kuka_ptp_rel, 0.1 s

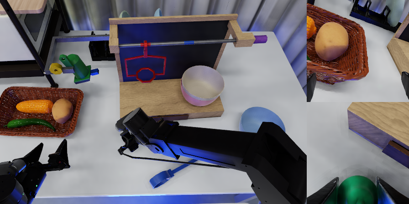R joints 52 108 64 -11 10 11, 303 33 32, 47 33 -82, 60 -80 2, 37. L joints -2 -1 0 -13 7 -22, 234 272 105, 96 -16 -24, -5 -91 41, 88. Camera -4 -4 699, 55 -4 -84, -3 -100 3

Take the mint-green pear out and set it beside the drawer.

R: PTP_REL {A1 -0.03, A2 0.25, A3 -0.20, A4 0.52, A5 0.00, A6 -0.01}
R: GRIP(26.4)
